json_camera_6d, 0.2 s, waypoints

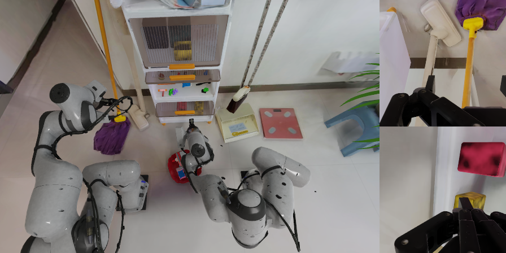R 9 -20 1133, -9 -40 91, -9 -91 -41, 0. L -428 -118 906, -1 -3 100, -100 4 -1, 89. Camera 1136, -2 -47 -88
{"right": {"position": [0.009, -0.020, 1.133], "rotation": [-0.992, 0.121, -0.042, -0.093, -0.907, -0.412], "gripper": 0.000}, "left": {"position": [-0.428, -0.118, 0.906], "rotation": [0.037, 0.999, 0.027, -0.999, 0.037, -0.006], "gripper": 0.089}}

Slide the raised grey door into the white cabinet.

{"right": {"position": [0.011, -0.024, 1.051], "rotation": [-0.999, 0.053, -0.009, -0.040, -0.850, -0.526], "gripper": 0.000}, "left": {"position": [-0.428, -0.118, 0.906], "rotation": [0.037, 0.999, 0.027, -0.999, 0.037, -0.006], "gripper": 0.089}}
